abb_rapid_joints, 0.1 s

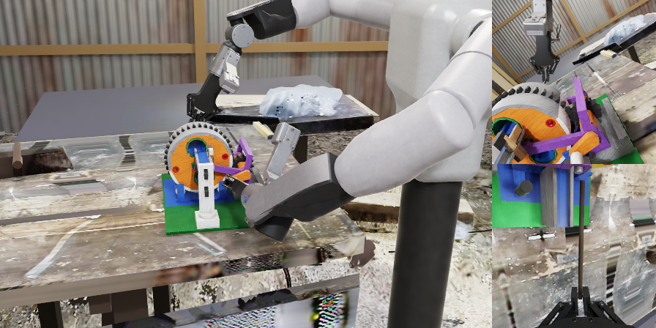R joints 98 61 -110 -96 14 21 43, 540 -248 113, 49 18 -85, 85 11 52, 5. L joints -69 48 113 -80 -36 -43 -13, 442 34 61, 23 -95 -21, -86 -10 -49, 16. Camera 489 1137 531, -6 -93 -36, -100 6 0
T_ROB_R: MoveAbsJ [98.4,61.5,-109.7,-96.2,14.1,20.9,43.0], vmax, fine, tool0;
T_ROB_R: g_MoveTo 5.2;
T_ROB_L: MoveAbsJ [-68.6,47.6,112.6,-80.0,-36.5,-42.6,-12.9], vmax, fine, tool0;
T_ROB_L: g_MoveTo 16.3;

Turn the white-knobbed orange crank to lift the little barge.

T_ROB_R: MoveAbsJ [100.2,61.8,-109.0,-96.6,14.4,21.3,45.0], vmax, fine, tool0;
T_ROB_R: g_MoveTo 0.0;
T_ROB_L: MoveAbsJ [-69.6,48.5,112.4,-81.3,-37.0,-42.0,-13.2], vmax, fine, tool0;
T_ROB_L: g_MoveTo 0.0;
